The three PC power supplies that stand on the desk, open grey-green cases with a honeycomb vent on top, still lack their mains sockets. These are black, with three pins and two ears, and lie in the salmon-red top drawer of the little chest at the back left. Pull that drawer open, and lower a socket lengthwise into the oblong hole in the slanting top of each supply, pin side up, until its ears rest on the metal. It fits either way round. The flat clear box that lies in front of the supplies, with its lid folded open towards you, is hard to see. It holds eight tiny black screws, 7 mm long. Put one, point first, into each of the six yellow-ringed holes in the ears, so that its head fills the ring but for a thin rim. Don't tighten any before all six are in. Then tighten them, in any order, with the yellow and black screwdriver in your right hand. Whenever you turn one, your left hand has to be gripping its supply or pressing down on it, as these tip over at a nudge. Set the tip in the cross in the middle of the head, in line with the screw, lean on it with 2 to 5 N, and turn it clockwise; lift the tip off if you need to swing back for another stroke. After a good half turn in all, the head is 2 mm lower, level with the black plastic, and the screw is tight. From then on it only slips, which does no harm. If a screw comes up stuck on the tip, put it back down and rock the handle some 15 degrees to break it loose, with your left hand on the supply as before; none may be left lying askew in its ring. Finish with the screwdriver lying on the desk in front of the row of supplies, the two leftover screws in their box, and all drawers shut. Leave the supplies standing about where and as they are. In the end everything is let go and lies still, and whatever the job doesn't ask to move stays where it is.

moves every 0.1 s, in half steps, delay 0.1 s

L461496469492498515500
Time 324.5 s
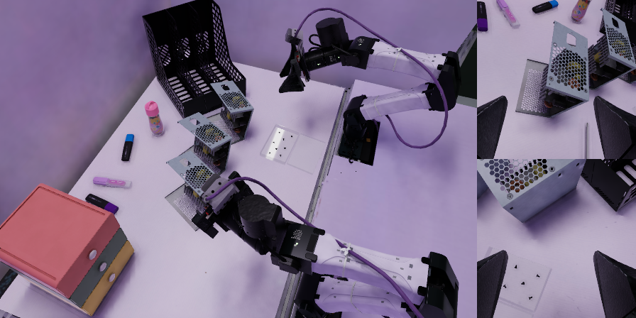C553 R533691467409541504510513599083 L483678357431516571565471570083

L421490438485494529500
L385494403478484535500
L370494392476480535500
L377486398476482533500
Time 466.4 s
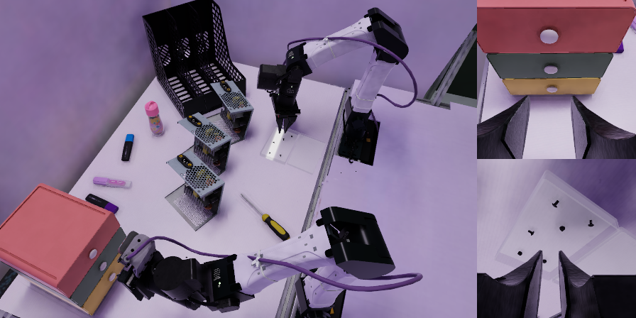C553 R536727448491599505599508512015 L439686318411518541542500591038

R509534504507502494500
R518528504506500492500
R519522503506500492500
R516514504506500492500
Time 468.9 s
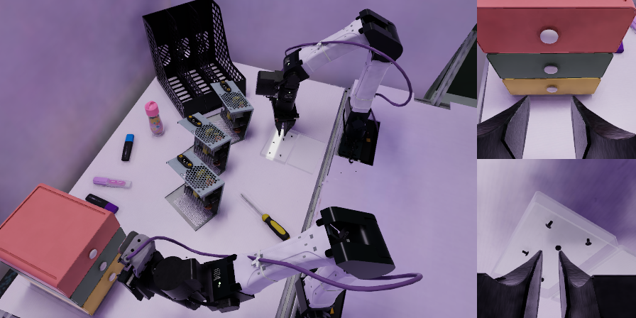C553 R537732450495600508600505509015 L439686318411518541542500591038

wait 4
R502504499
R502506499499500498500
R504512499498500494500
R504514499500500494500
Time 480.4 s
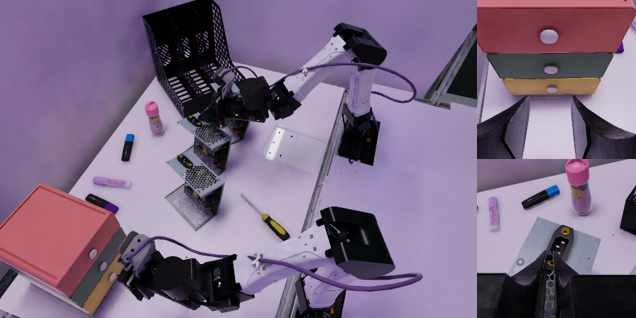C553 R472692432407517532536524590005 L439686318411518541542500591038

R494524500501500496500
R494528500
R496522499
R496514499
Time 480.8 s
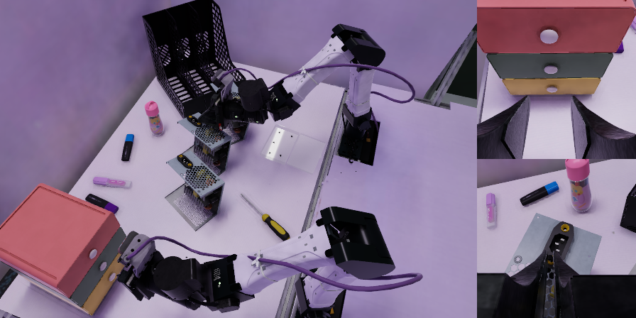C553 R471694432407519532536522591005 L439686318411518541542500591038

R496506499
R496504499
R496504499
R496504499
R496504499
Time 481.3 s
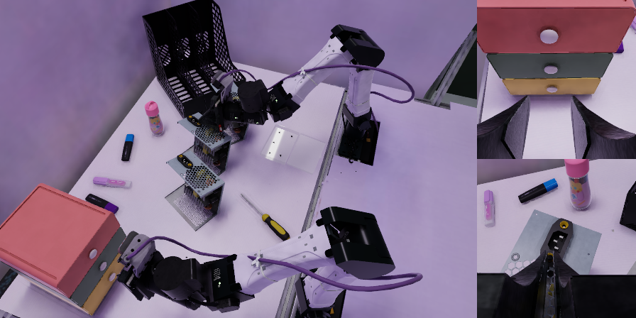C553 R471695432407519532536522591005 L439686318411518541542500591038

R496500501
hold
R498496501
hold
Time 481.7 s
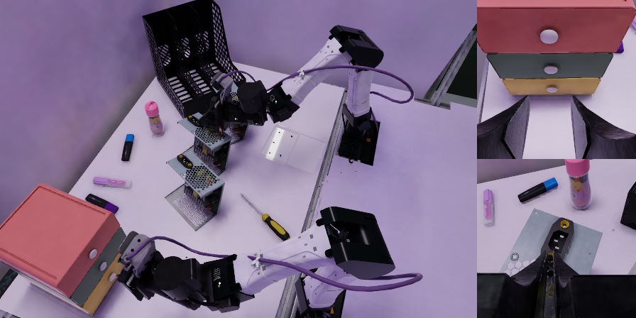C553 R471696431407519532536522591005 L439686318411518541542500591038

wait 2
R498498501500500500514
R498498501500502500509
R498498501500500500507
hold
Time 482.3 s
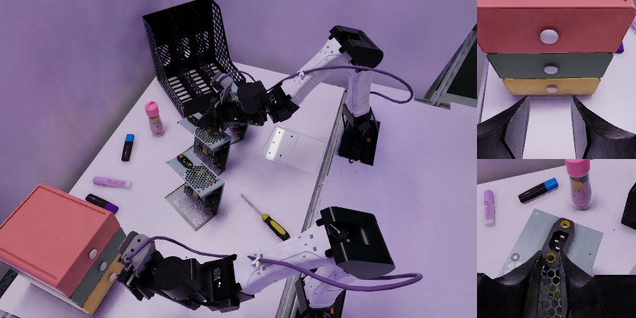C553 R471696431407519532536522591015 L439686318411518541542500591038

R501494502
R500494500
R501494502
R500496500
R501496502
R500496500
R500496500
R500496500
R500496500
R500496500
R500496500
R500496500
R500496500
R500496500
R500496500
R500496500
R500496500
R500496500
hold
R500496500
R500496500
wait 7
R552496501485500475500
R603494499472500451500
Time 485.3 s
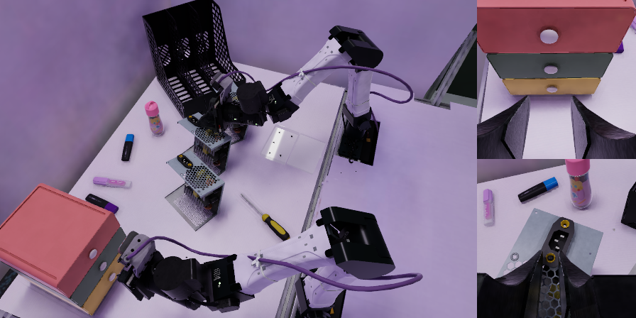C553 R471696431408521532536522590015 L439686318411518541542500591038

R640490498450504439500
R654494494433510437500
R647532494428520432500
R644576495430526426500
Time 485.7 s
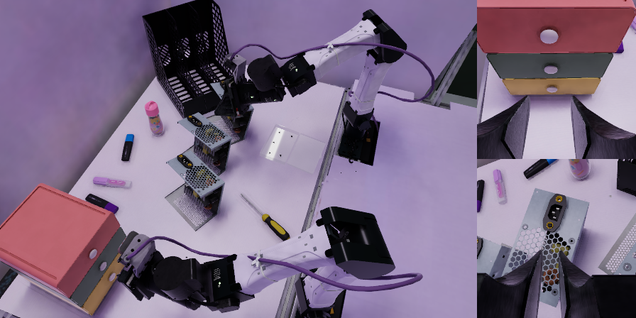C553 R489683430413544523542540582015 L439686318411518541542500591038

R634602499436534422500
R630600498438542423500
R622590498442548431500
R615582498445554436500
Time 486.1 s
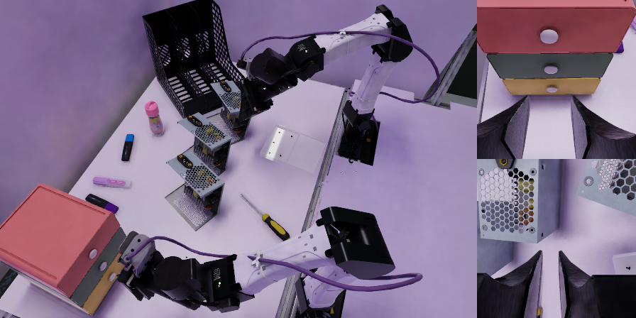C553 R506693430436575517567544560015 L439686318411518541542500591038

R609590498450560439500
R605596499454562438500
R599608498461562440500
R598624503467562438500
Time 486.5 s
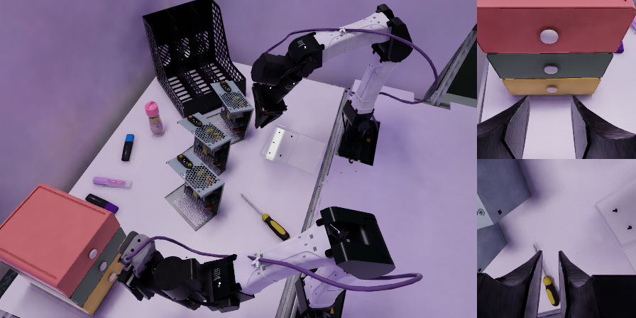C553 R517701429458590510588537530015 L439686318411518541542500591038

R588628503478554442500
R574620505484546448500
R560606507491536457500
R552596509495528464500
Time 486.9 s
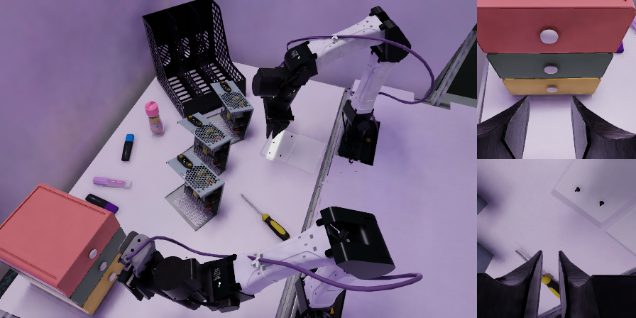C553 R526713429478597506597521507015 L439686318411518541542500591038

R544586509498522469500
R535582507499518473500
R531582506500514477500
R527584509501510481500
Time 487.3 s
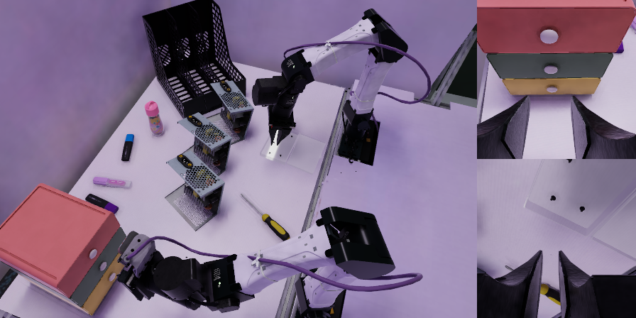C553 R529720429486599505599514498015 L439686318411518541542500591038

R534580512503506481500
R539576512504504478500
R537562513505504480500
R532552512505504480500
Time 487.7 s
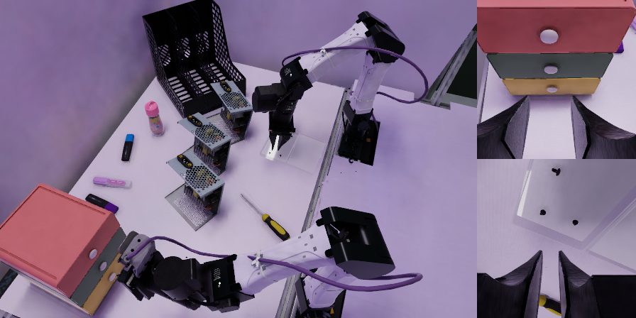C553 R530726429488599505599512497015 L439686318411518541542500591038

R530544511504504482500
R530540511504504482500
R532540510504504482500
R532540512506504482500
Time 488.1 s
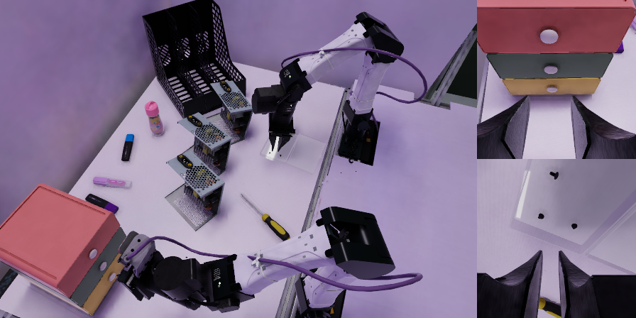C553 R530727429489599505599511497015 L439686318411518541542500591038

R530536511504502484500
R520522507503502489500
R509508504
hold
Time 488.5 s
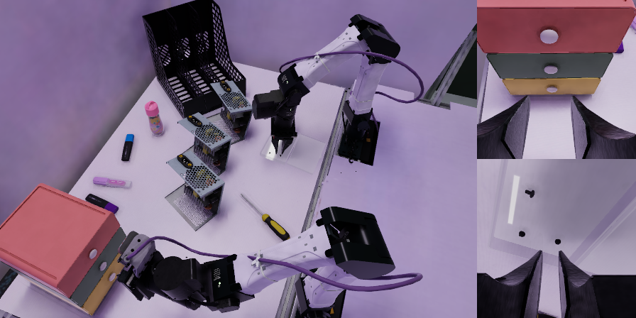C553 R534732430496600506600505495015 L439686318411518541542500591038

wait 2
R502502506
R505504509501502498500
R506506513
R507506511
